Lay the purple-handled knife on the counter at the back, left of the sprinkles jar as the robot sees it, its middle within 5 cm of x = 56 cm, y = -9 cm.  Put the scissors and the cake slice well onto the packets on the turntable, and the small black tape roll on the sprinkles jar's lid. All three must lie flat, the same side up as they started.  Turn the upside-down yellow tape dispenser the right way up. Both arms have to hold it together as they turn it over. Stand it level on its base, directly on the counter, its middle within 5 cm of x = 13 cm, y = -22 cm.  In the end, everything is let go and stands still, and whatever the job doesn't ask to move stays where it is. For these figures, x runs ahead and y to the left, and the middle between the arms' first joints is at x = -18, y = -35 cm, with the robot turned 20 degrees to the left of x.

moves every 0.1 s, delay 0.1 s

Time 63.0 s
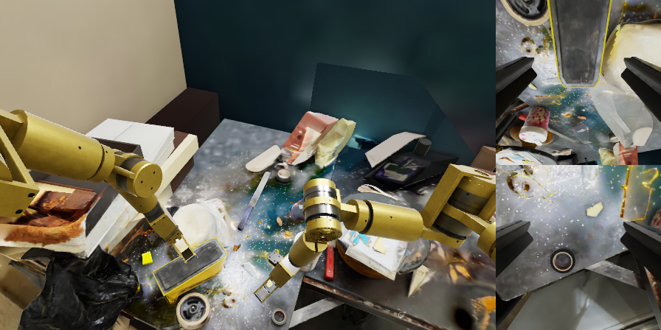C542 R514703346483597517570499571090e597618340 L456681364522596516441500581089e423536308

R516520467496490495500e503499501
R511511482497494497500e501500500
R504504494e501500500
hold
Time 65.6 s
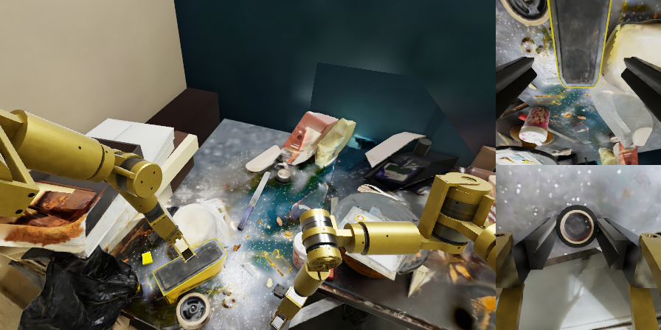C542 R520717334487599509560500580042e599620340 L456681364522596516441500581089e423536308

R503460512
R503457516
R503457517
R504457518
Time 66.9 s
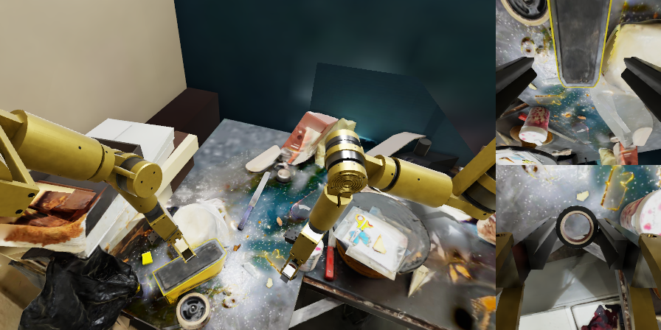C542 R525680351486599510560500580042e606602343 L456681364522596516441500581089e423536308

R551520582499515500490e536535504
R553523564498514499490e531529502
R527513524498508499490e515514500
R506504503
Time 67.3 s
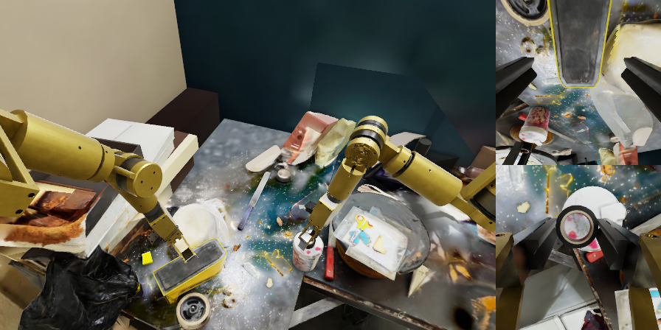C542 R543686375489599511573500568042e615610344 L456681364522596516441500581089e423536308

R499500500
hold
hold
R499503501501504501490
R499507502501508501490
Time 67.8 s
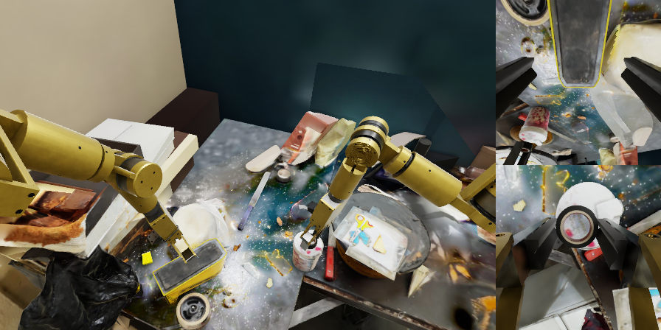C542 R542687375489599512575501566042e615611343 L456681364522596516441500581089e423536308

R500509502500509500490
R499509502499509499490
R498508501499506500490
R498507500500504500490
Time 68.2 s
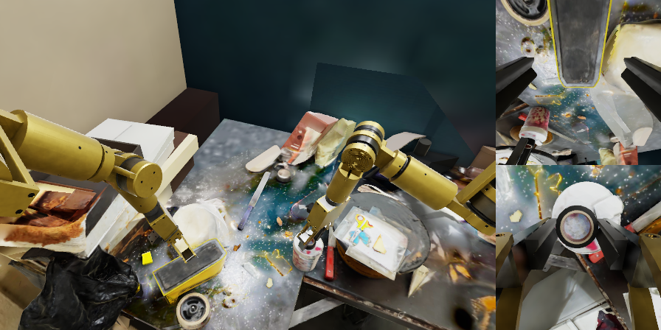C542 R542690376490599513583501556042e614613343 L456681364522596516441500581089e423536308

R500506500
R500504499
R500503499
hold
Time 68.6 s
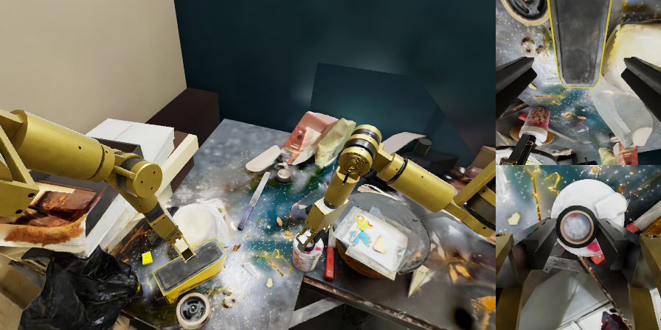C542 R542692376491599513584500555042e613614343 L456681364522596516441500581089e423536308

R501501500500500500521
R500500500500500500521
R500500500500500500515
hold
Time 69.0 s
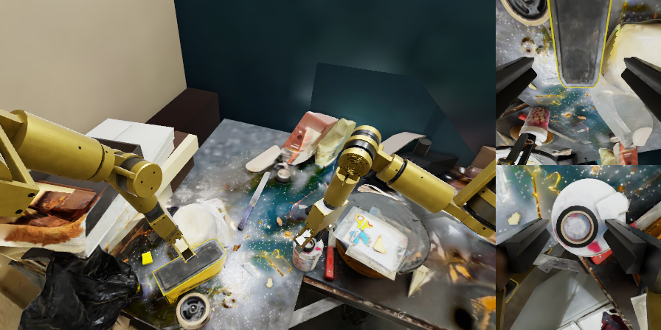C542 R542692376491599513583500555061e613614343 L456681364522596516441500581089e423536308

hold
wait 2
R496492501
R493484501500500502500
R484478503501500506530
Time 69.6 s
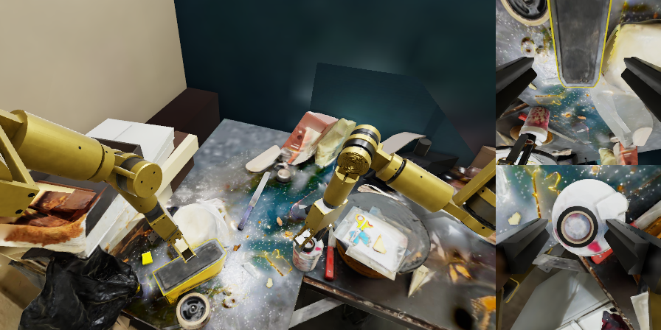C542 R541690377490599513584501555061e613613343 L456681364522596516441500581089e423536308

R479477505501501509530
R482484504500501509519
R487492503500501507500
R489494503501502506500
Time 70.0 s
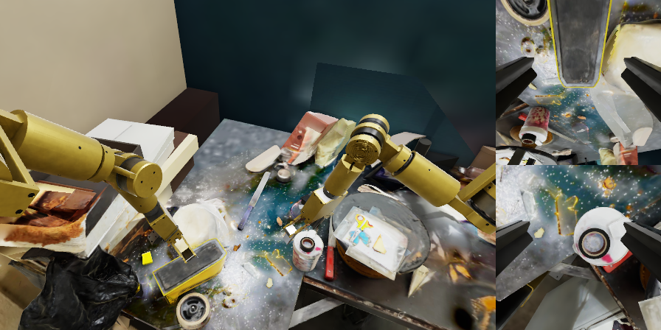C542 R533682379478596515584511554091e614612343 L456681364522596516441500581089e423536308

R488495502501501507500
R489495502500500506500
R490497503500501506500
R487497503500501508500
